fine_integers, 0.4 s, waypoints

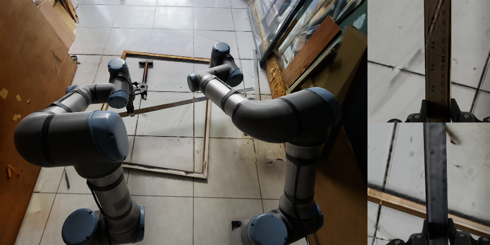R 670 -175 92, 0 -2 -100, -96 -27 1, 26. L 554 239 91, 0 -1 -100, -96 -27 0, 32. Camera -108 -19 1023, 55 0 -84, 2 -100 2
66986,-17503,9236,24930,-18885,152,2603,55390,23916,9071,25000,-18966,105,3191

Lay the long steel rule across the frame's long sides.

58600,-21904,5534,21084,-23246,-34,5,62770,21034,5843,21139,-23311,-52,0
